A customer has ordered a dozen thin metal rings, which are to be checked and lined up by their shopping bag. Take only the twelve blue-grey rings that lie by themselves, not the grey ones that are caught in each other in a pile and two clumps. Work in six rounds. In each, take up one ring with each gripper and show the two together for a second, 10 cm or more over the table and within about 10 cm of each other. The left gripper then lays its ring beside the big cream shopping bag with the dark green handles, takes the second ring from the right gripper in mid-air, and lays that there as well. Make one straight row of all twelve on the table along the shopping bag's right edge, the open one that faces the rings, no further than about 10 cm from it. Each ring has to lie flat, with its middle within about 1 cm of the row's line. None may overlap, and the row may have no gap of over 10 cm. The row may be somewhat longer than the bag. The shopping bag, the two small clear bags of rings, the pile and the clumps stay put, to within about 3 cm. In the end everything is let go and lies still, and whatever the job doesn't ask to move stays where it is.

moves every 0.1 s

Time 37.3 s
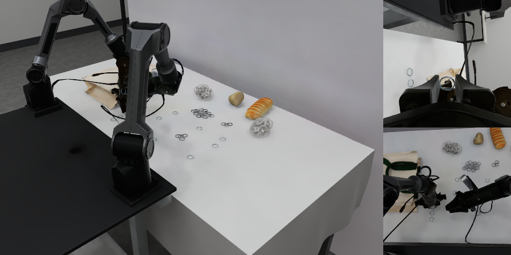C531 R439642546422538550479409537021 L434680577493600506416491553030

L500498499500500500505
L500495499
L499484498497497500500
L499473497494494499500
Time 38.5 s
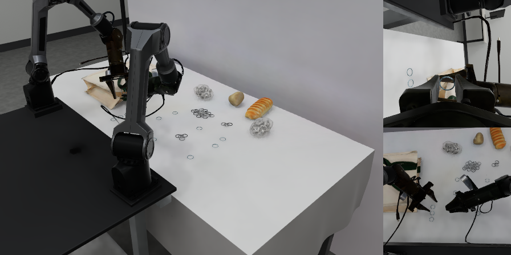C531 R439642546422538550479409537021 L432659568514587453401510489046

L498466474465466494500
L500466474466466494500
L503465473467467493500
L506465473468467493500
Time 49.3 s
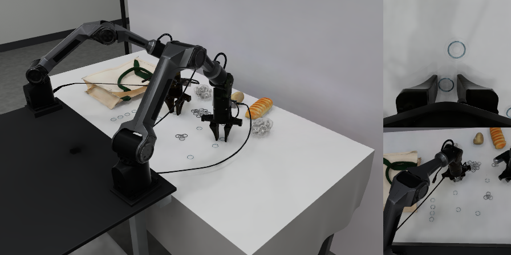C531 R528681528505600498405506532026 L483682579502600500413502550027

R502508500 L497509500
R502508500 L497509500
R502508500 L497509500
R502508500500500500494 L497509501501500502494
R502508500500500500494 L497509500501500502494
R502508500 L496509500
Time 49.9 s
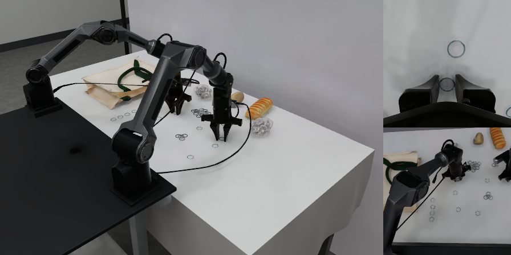C531 R528681528505600498405506532022 L483682579502600500413502550022

R502507499 L496509500
R502507499 L496509500
R502507499 L496509500
R502507499500500500493 L496509500500501502493
R502507499500500500493 L496509500500501502493
R502507499500500500493 L496509500500501502494
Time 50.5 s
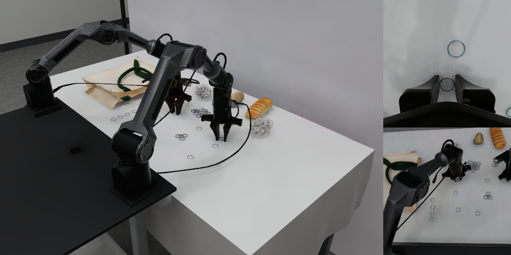C531 R528681528505600498405506532021 L483682579502600500413502550022

R502507499500500500504 L496509500500501502504
R502507499 L496509500
R502503499 L496504501
R502498499 L496500501
R489483501500501500490 L485486497501501502490
R476468502 L475472494
R448455506503503509490 L453459487501501502504
R427445512507505517490 L442448482
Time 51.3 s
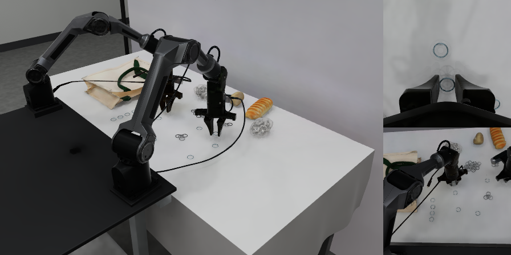C531 R519674529502600499406502534021 L471675576497600499413498549022

R414447513512509528490 L436447479501501498490
R410450513514510534490 L434452478
R410453514516511539490 L437458479502501498504
R410454514517511542490 L440462480
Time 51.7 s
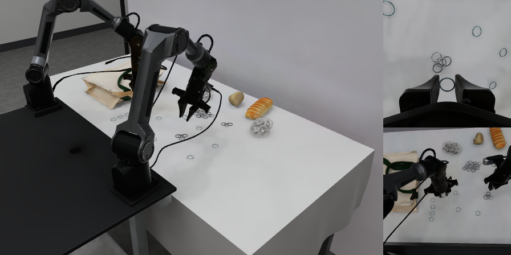C531 R491660533467593515418464544021 L448660568497600499413498549022

R410454516518512543490 L449467483502501498490
R411454517519512543490 L456470486
R415455519518511540490 L466475489501501499504
R418456520518510538490 L471478492
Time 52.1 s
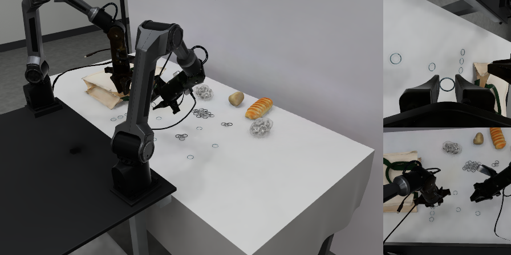C531 R463650537434565536452426546021 L434651564500600500413500549022

R429460521516508532490 L480482495501501500490
R439464521515507526490 L487485497
R453474521511505517490 L493490498501501501504
R463484519508503510490 L495493499
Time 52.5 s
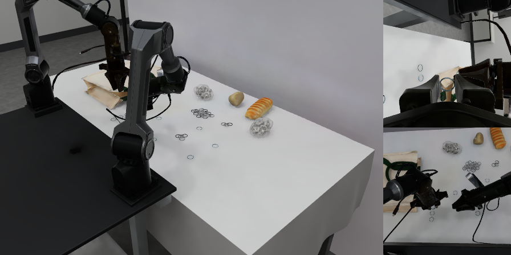C531 R443643543423542548476411540021 L431648563499600500413500549022

R477493514505501505490 L497494499501501500490
R489498509504500503490 L498495500
R497498506503500501506 L498495500501501500504
R499494505504500501500 L498495500
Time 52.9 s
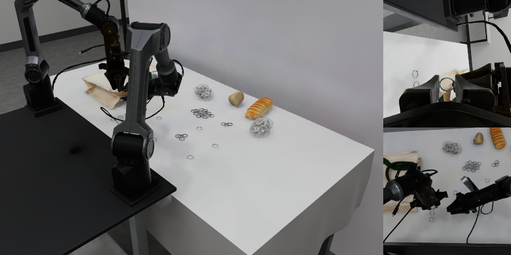C531 R439644545422540548479411540021 L430647563500600500413500549022

R499491505504500501500 L497496500501501500490
R499491505504500501500 L498497500
R498491504504500501500 L499499500500500500504
R498491504504500501500
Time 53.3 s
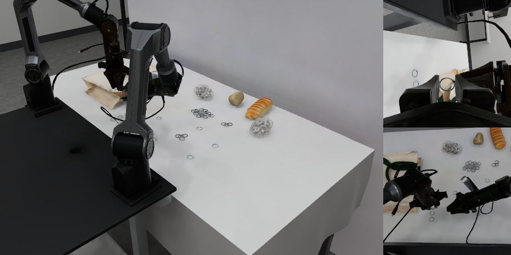C531 R439644545423540549479411540021 L430646563500600501413499550022

R499492504504499501500 L499500500500500501490
R499493502503499500500 L500500500
R498494501 L500500500500500500504
R498496500
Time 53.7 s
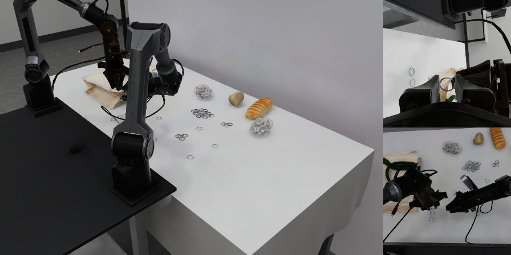C531 R439643546423539550479410538021 L430646563499600501413499550022

R499497500 L501500500500500500490
R500497500 L501500501
R500497500 L501500501500500500504
L501500500
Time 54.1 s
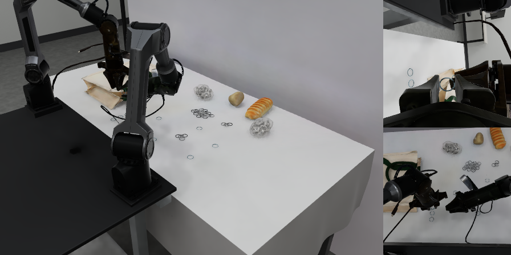C531 R439642546422538550479409537021 L429646563499600501413499550022

L501500500500500500490
hold
L501500500500500500504
hold
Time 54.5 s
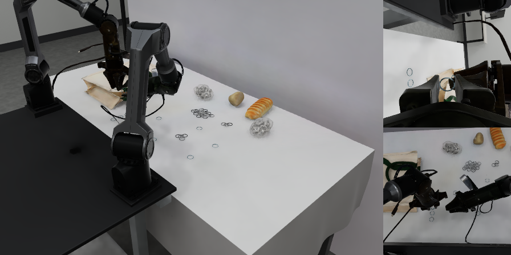C531 R439642546422538550479409537021 L430646563499600501413499550022

L513508517500500500490
L524516534501501501490
L533527548502502501504
L537535553503503501500
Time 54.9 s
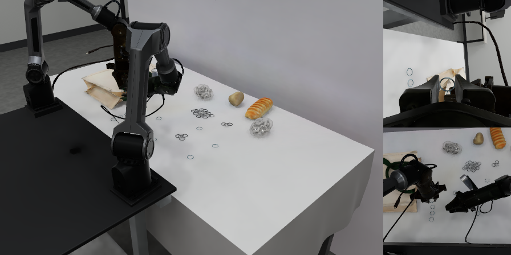C531 R439642546422538550479409537021 L436652573496600501413496549022

L535541549504504501490
L532543544504504501490
L524542533504503501504
L518541524503503500500
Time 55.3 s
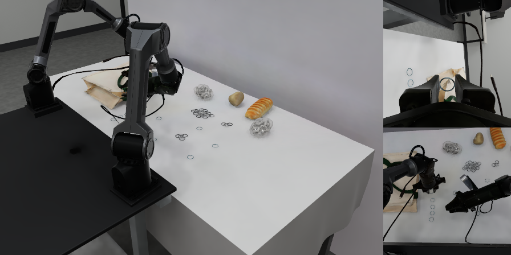C531 R439642546422538550479409537021 L445667586492600505415491551022

L510538513502502499490
L506535506
L503527502501501498504
L500522500
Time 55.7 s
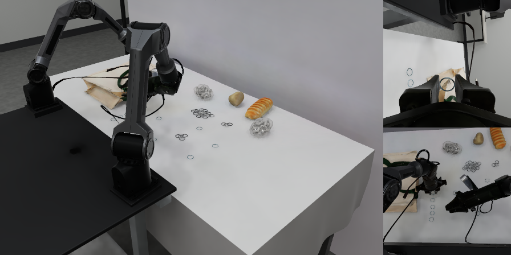C531 R439642546422538550479409537021 L447678588493600506416491553022

L499514500500500499490
L499508500
L499504500500499500504
L499502500
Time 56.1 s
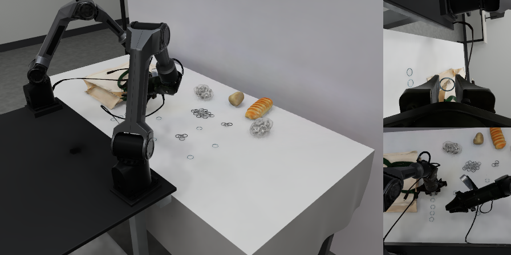C531 R439642546422538550479409537021 L447680588493600506416491553022

L499502500500499500490
hold
L499501500500500500504
hold
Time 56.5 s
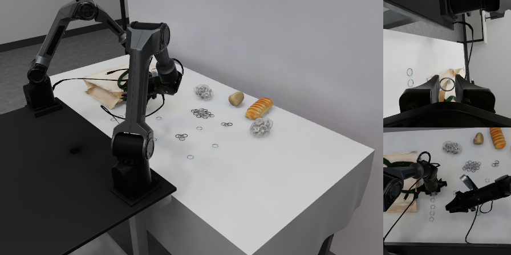C531 R439642546422538550479409537021 L447680588493600506415491553022

L499501500500500500490
hold
L500500500500500500504
L500500500500500500514
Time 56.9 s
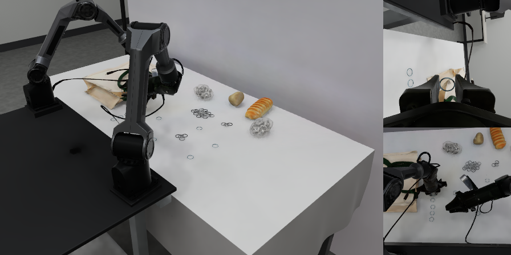C531 R439642546422538550479409537021 L447680588493600506416491553024

L500500501500500500510
L500497500500500500505
L500495500
L498482498497498500500
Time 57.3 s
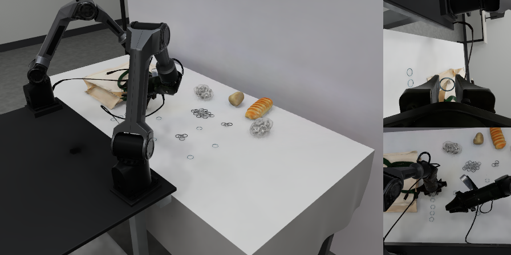C531 R439642546422538550479409537021 L447680588493600506415491552032

L498470496495495499500
L494459488485485498515
L490454479477477497515
L488456473470470496507
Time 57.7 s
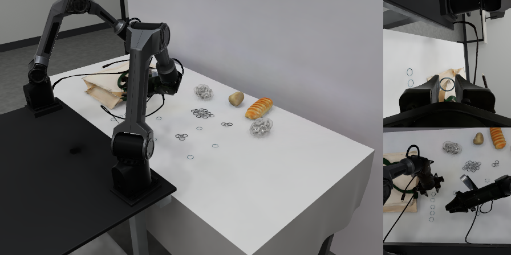C531 R439642546422538550479409537021 L444669585496599490407500536046

L487458469467468496500
L486464466465467496500
L486467465464467496500
L487469465464467495500
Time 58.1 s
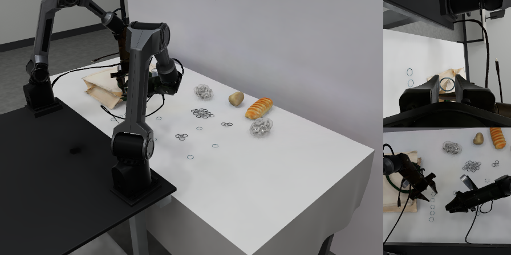C531 R439642546422538550479409537021 L439659576511589456401509494046

L488469465465466494500
L489469465465466494500
L491469465466466494500
L493469464466467493500
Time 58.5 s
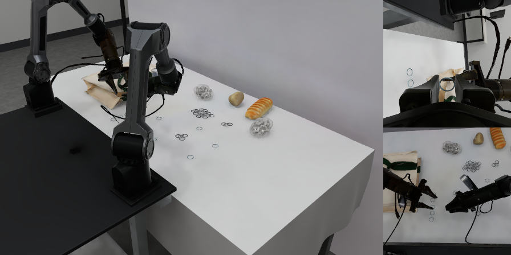C531 R439642546422538550479409537021 L434651564537568436413502451046

L495468464467467493500
L501469464470470492500
L507471466473472492500
L517478470481479493500
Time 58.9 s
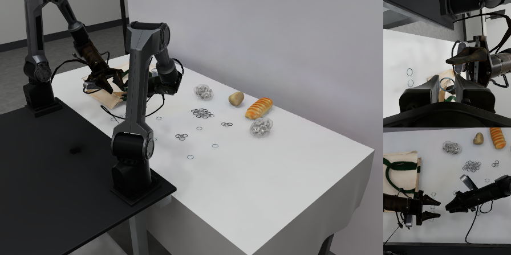C531 R439642546422538550479409537021 L433644552562545436434484426046

L524484473487485494500
L522490483493492495500
L516496493497496496500
L509499498499499497500
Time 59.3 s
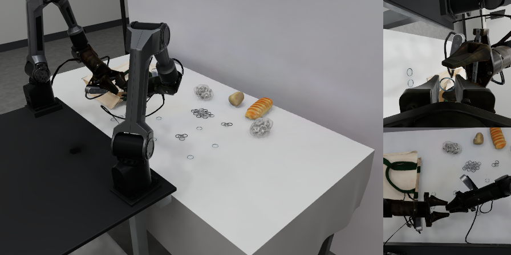C531 R439642546422538550479409537021 L438642547569538439441480421046

L505498499
L504497500
L504496500
L504496500
L504496500
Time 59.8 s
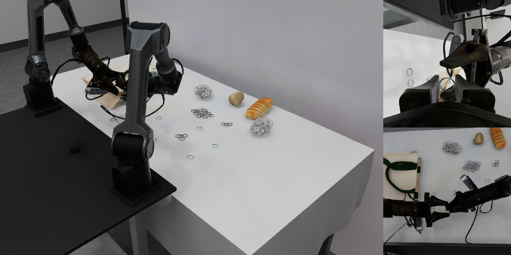C531 R439642546422538550479409537021 L439642546569538439441481421046

L504496500
L503496500
L502497499
L501498499
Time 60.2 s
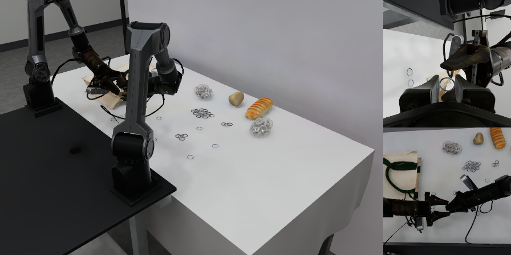C531 R439642546422538550479409537021 L439642547570537439441481421046

hold
hold
hold
hold
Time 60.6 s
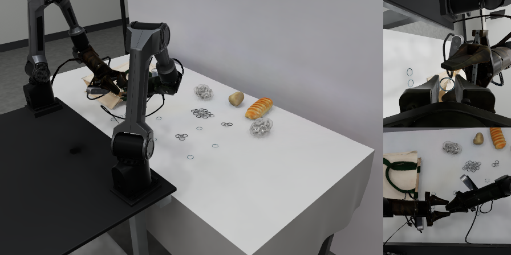C531 R439642546422538550479409537021 L440641546570537439441481422046

L500500500500500500469
L500500500500500500469
L500500500500500500483
L500500500500500500494
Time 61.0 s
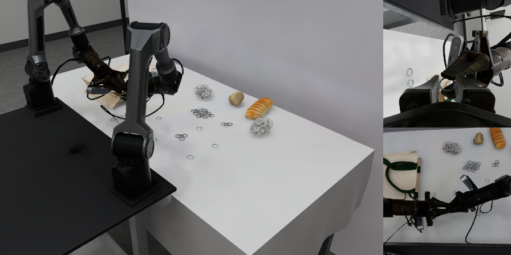C531 R439642546422538550479409537021 L440641547570537439441482421022

L500500500500500500494
L500500500500500500494
L500500500500500500504
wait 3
R500501500500500500515
R500501500500500500515
R500500500500500500510
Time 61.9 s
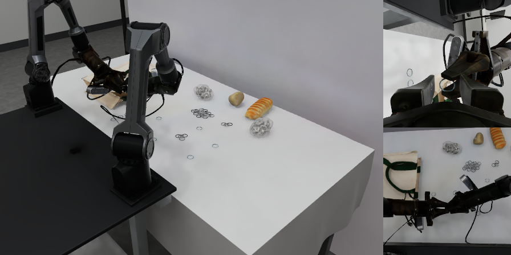C531 R439642546422538550479409537035 L440641547570537439441482421022

hold
hold
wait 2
R520496486 L496500516503503500490
R541491472 L492500533505506501490
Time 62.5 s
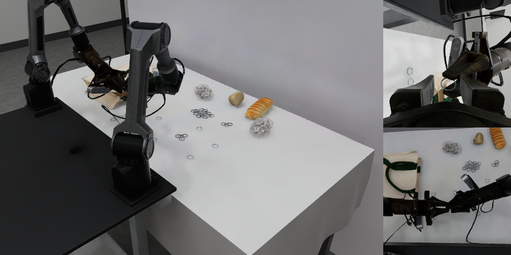C531 R442641545423538550479409536036 L440641549570537438440484422021

R558495458496497490500 L498507542514515502504
R563502449491493481500 L504515539521522504500
R559514448486490471500 L508520534526528505490
R555523451484488465500 L508523532530530506490
